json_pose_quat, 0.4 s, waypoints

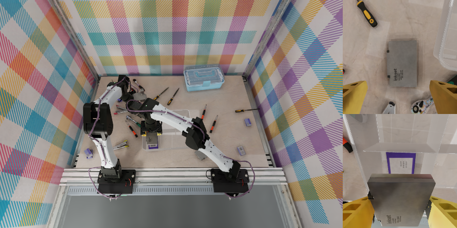R 211 119 102, -13 5 -99, 9 -99 -6, 60. L 420 224 86, 19 -33 -93, -96 -24 -11, 80. Camera -162 6 950, 51 0 -86, 0 -100 -1
{"right": {"position": [0.211, 0.119, 0.102], "rotation": [0.027, -0.997, -0.047, 0.063], "gripper": 0.060}, "left": {"position": [0.420, 0.224, 0.086], "rotation": [0.070, 0.766, -0.613, 0.180], "gripper": 0.080}}

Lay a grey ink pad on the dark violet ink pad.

{"right": {"position": [0.214, 0.125, 0.070], "rotation": [0.010, -0.997, -0.031, 0.071], "gripper": 0.047}, "left": {"position": [0.424, 0.230, 0.038], "rotation": [0.079, 0.790, -0.594, 0.129], "gripper": 0.079}}
